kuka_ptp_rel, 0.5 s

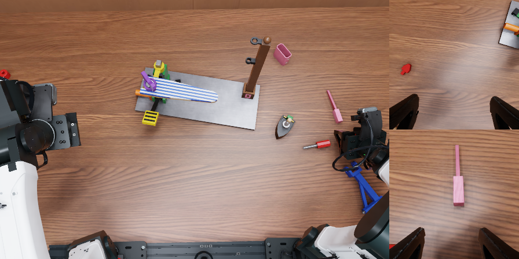R joints -40 92 37 -5 -33 -39, 309 -400 45, 67 12 -73, 15 -99 -2, 55. L joints 18 69 72 -65 5 11, 270 321 232, 45 5 -89, 10 -100 0, 69. Camera 27 32 912, 33 -1 -95, -2 -100 0

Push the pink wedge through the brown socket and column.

R: PTP_REL {A1 -0.31, A2 0.27, A3 0.04, A4 0.15, A5 -0.65, A6 -0.21}
R: GRIP(54.7)
L: GRIP(70.0)
